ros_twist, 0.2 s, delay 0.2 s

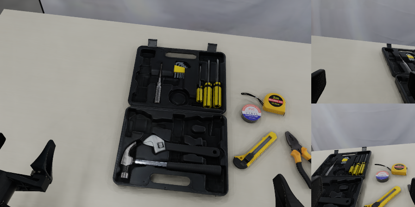R 187 -231 217, 95 28 -17, 24 -94 -23, 99. L 181 285 195, 98 -5 -18, -3 -99 11, 99. Camera -7 -2 715, 52 9 -85, 17 -99 0

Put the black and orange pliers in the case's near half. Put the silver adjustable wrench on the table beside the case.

right_twist: {linear: {x: 0.021, y: 0.030, z: 0.012}, angular: {x: -0.25, y: 0.30, z: 0.17}}
right_gripper: {position: 0.070}
left_twist: {linear: {x: 0.016, y: -0.004, z: 0.034}, angular: {x: 0.21, y: 0.33, z: -0.07}}
left_gripper: {position: 0.044}
